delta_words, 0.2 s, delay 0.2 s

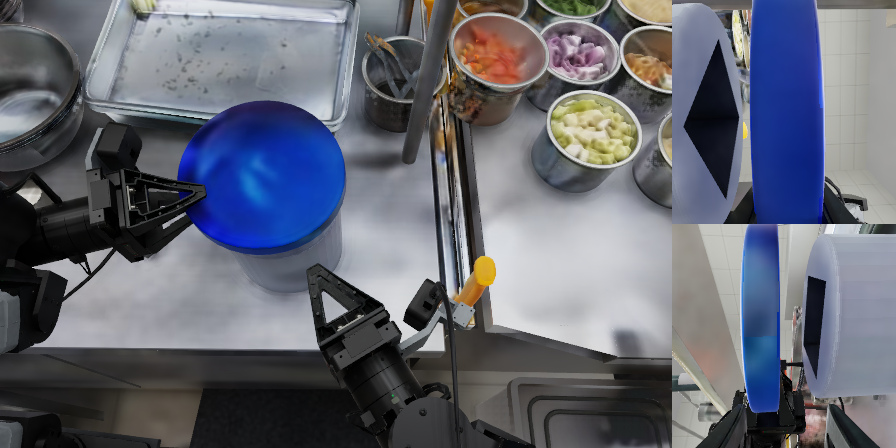R -13 484 154, -50 4 86, 6 100 -1, 39. L -145 472 243, 97 -2 25, -1 -100 -2, 24. Camera 667, 0 91 41, 100 0 0

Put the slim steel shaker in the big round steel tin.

R right 3 up 18 near 1 tipaway 2 cw 1 tipleft 5 open 1 L right 3 up 2 cw 1 close 11
